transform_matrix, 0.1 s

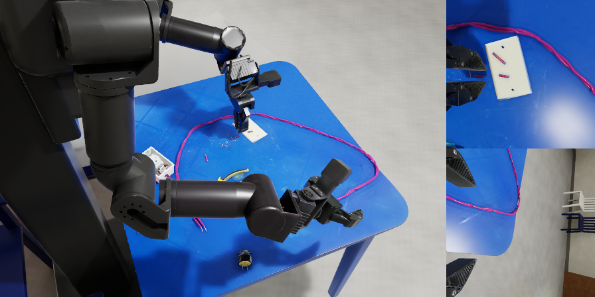R 484 -341 159, 79 22 -58, 26 -97 -1, 103. L 373 86 43, 1 0 -100, 2 -100 0, 17. Camera -17 -745 1040, 23 59 -77, 93 -36 0
right matrix: 0.560 0.261 0.787 0.484 0.146 -0.965 0.216 -0.341 0.816 -0.006 -0.578 0.159; gripper: 0.103
left matrix: 1.000 0.024 0.014 0.373 0.024 -1.000 0.003 0.086 0.014 -0.002 -1.000 0.043; gripper: 0.017

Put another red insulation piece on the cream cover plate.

left matrix: 0.997 0.080 0.003 0.363 0.080 -0.997 -0.008 0.081 0.002 0.008 -1.000 0.042
